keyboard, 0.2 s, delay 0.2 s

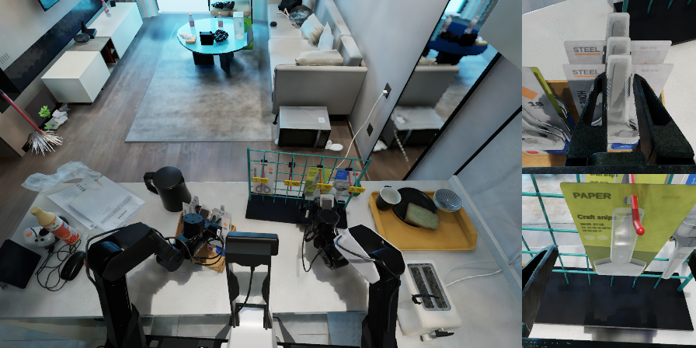R 219 786 504, 11 22 97, 99 0 -11, 101. L -151 841 448, 31 51 80, 93 0 -37, 19. Camera 1051, 1 79 62, 100 -1 0

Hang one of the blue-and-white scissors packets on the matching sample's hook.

R> a3 r2 s17 L> a4 r20 s11 x19
